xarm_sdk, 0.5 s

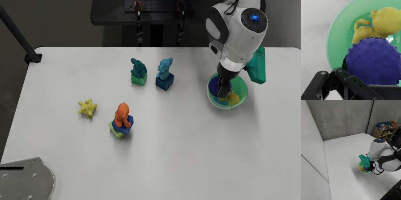R 512 198 67, -2 1 -100, 98 -22 -2, 76. Camera 956 -73 836, -46 1 -89, 2 100 0
arm.set_servo_cartesian([511.9, 197.5, 67.4, -179.1, -0.2, 77.3])
arm.set_gripper_position(739)

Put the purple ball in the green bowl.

arm.set_servo_cartesian([516.5, 198.0, 61.7, -179.7, 0.2, 77.1])
arm.set_gripper_position(350)
